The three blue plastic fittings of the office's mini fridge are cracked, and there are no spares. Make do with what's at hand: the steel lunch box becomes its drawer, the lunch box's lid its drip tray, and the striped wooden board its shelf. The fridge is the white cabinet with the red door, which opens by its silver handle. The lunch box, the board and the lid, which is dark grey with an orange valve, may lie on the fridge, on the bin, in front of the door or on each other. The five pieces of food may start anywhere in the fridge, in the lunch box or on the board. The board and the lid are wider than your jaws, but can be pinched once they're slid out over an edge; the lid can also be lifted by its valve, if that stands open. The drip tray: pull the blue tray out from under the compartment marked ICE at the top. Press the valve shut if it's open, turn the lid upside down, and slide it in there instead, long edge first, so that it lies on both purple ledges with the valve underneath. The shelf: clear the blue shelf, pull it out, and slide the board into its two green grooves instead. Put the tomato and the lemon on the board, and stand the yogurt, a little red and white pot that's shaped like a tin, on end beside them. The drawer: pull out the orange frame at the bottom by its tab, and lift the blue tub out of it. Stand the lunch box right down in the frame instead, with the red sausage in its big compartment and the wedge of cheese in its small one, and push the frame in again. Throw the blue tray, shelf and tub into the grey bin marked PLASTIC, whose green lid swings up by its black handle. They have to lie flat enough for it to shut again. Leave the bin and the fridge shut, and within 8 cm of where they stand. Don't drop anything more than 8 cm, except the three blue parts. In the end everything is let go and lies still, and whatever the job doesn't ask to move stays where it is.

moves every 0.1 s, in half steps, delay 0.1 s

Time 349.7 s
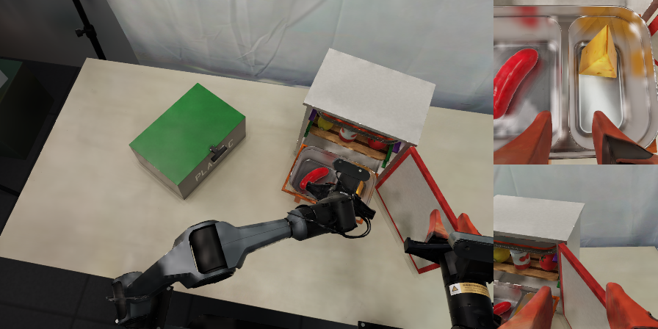C565 R593652303519530593598496481041 L559703332531582548587496451029

L495454432520530487500
L495498430518522487500
L496516450511512492500
L498540474506496497500
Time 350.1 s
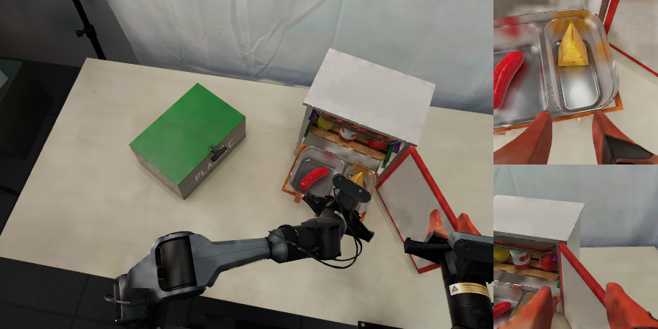C565 R593652303519530593598496481041 L558699321543575550579496439029

L498556490502484500500
L494576499498476500500
L492570499499480504500
L496572513503480504500
